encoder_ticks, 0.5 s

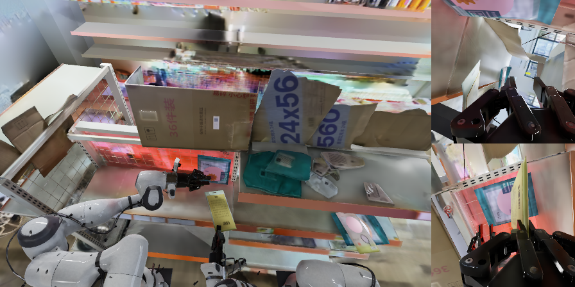R joints -8 -68 113 -149 -30 145 61, 227 36 134, 99 -3 -12, -10 29 -95, 8. L joints -93 -86 106 -154 48 167 132, 437 95 222, 19 -94 -29, 28 -23 93, 32. Camera -94 75 1138, 65 -1 -76, 2 -100 3
1962,1274,3328,355,1701,3695,2744,8,991,1064,3253,292,2595,3950,3547,32

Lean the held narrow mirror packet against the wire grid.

1894,1266,3201,328,1734,3845,2822,0,1098,1079,3134,284,2459,3626,3669,52
